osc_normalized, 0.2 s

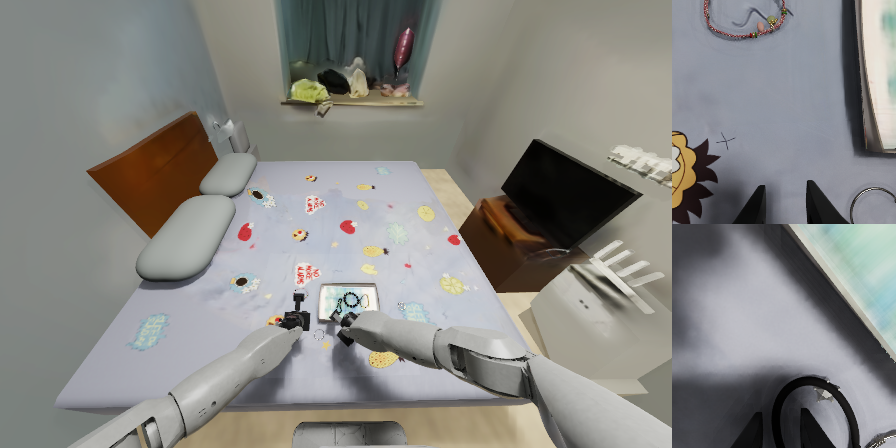R 459 -1 21, 12 0 -99, 73 -68 9, 18. L 503 211 114, 52 -1 -85, -4 -100 -1, 20. Base. Camera 155 62 1022, 71 0 -70, 0 -100 0

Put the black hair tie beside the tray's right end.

[0.005, 0.005, 0.024, -0.003, 0.004, 0.000, 0.57, 0.000, 0.000, 0.000, 0.000, 0.000, 0.000, 0.53, 0.000, 0.000, -0.002]
